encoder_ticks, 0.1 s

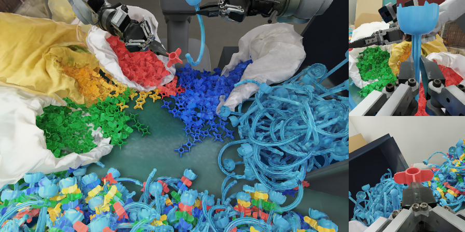R joints -116 -37 70 102 126 18 -20, 621 -45 390, 61 79 -2, 74 -58 -34, 2. L joints 149 31 -122 -92 -89 7 55, 490 42 421, 5 -99 -9, -100 -6 6, 10. Camera 983 -26 757, -45 0 -89, -1 100 0
727,1622,2847,3211,3486,2258,1821,2,3740,2397,656,1000,1036,2126,2679,10

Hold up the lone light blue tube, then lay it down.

739,1615,2854,3249,3488,2269,1861,0,3740,2397,656,1000,1036,2126,2679,0
